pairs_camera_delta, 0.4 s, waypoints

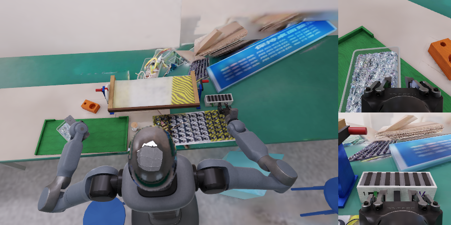R 382 -62 1356, -6 -52 85, 100 -6 3, 45. L -638 89 1290, -47 -3 88, 69 -64 34, 30. Camera 1245, 0 -47 -88

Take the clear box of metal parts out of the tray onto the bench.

R: position x=+0 y=+0 z=+0 rotation rx=+0.0 ry=-0.1 rz=-0.1 grip=+1 | L: position x=+1 y=+2 z=+4 rotation rx=+0.0 ry=-0.2 rz=-0.5 grip=-30
